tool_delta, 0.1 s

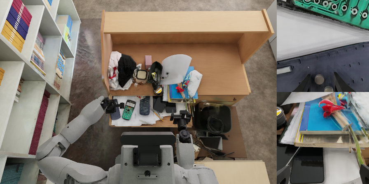R 280 1234 380, 2 40 92, 100 0 -2, 90. L -193 1332 425, 21 98 7, 1 7 -100, 28. Camera 1351, -1 92 39, 100 1 0

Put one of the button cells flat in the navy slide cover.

R500500500500500500499 L500500500500500500498
